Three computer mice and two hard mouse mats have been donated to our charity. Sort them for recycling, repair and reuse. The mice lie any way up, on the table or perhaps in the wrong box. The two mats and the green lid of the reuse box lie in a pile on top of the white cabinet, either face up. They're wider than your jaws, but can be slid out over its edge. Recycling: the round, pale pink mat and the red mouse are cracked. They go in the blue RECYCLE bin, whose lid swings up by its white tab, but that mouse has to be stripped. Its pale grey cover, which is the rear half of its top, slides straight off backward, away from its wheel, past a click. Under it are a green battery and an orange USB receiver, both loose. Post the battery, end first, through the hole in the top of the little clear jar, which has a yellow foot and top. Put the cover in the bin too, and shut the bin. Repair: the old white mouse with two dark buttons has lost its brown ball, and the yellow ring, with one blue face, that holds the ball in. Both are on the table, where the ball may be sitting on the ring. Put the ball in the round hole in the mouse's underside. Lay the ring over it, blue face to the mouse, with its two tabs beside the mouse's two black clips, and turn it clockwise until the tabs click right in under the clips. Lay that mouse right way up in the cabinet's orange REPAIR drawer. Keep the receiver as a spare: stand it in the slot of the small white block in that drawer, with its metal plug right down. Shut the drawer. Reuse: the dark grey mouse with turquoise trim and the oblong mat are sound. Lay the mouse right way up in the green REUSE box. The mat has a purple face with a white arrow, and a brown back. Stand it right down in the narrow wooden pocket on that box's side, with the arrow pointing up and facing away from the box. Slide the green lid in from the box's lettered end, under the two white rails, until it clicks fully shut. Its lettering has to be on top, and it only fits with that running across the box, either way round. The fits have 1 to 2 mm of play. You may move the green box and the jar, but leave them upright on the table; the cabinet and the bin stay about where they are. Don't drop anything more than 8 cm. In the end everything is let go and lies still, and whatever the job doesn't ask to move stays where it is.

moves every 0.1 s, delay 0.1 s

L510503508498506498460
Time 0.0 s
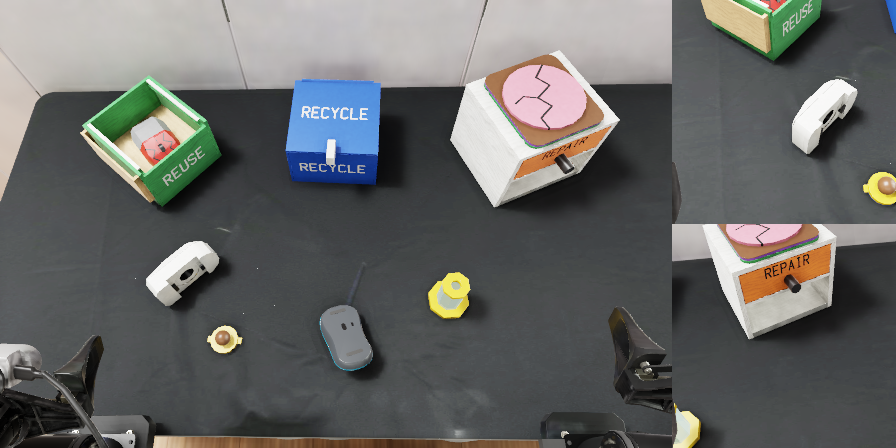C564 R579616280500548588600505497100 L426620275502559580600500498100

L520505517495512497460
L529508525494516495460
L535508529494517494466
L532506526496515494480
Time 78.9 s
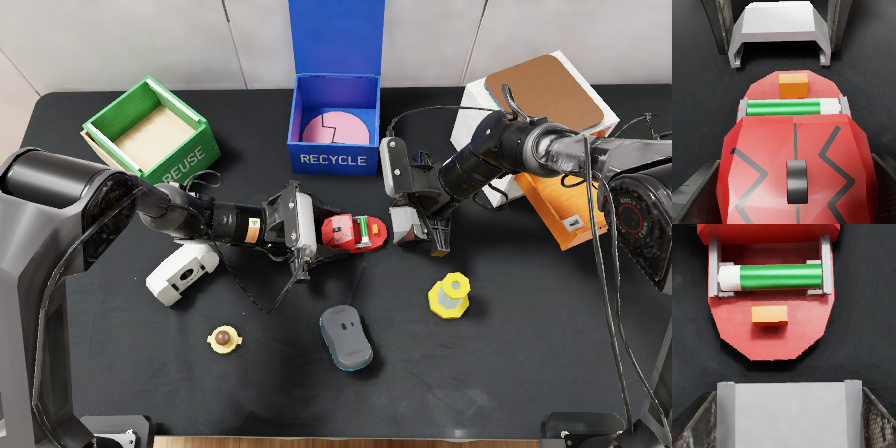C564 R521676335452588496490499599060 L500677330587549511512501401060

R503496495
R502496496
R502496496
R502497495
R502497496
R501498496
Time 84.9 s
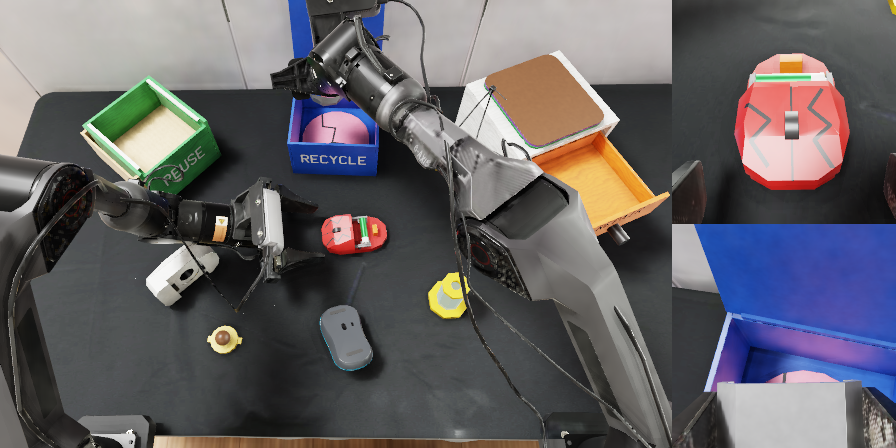C564 R494649383486580559598503519060 L490671329587548512514501401078

R504525503
R505522503
R505521503
R505521502
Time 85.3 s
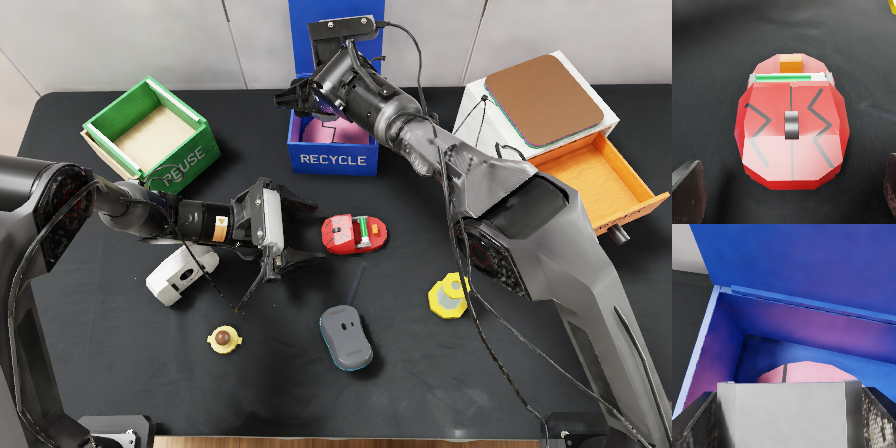C564 R493655383486579559598503519060 L490671329587548512514501401078

R505520502
R505519501
R506515501
R506513501
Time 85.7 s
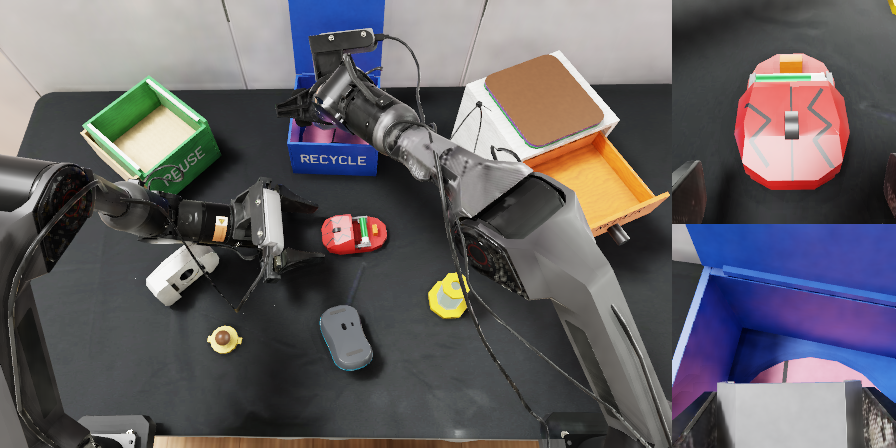C564 R493660383485579560598504519060 L490671329587548512514501401078

R506512501
R506513501
R506514501
R506513500
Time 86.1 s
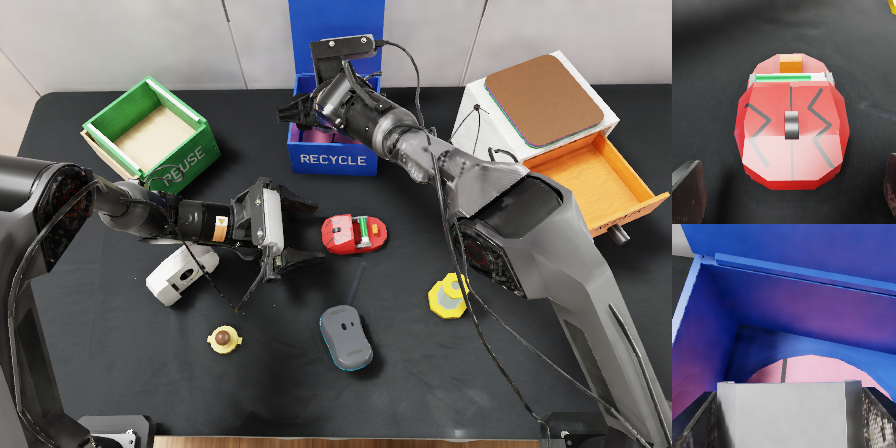C564 R493663383485579560598504519060 L490671329587548512514501401078

R506510500
R506506500
R506505501
R506505500
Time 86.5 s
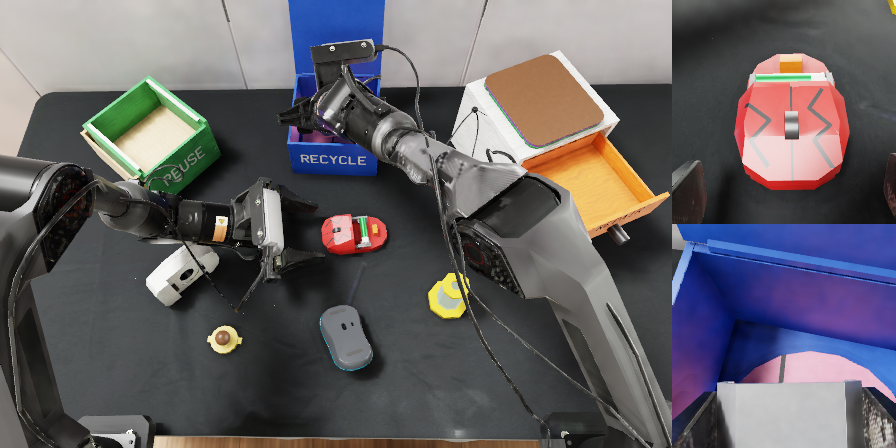C564 R493665383485579560598504519060 L490671329587548512514501401078

R506504500
R505504500
R503501501
hold
hold
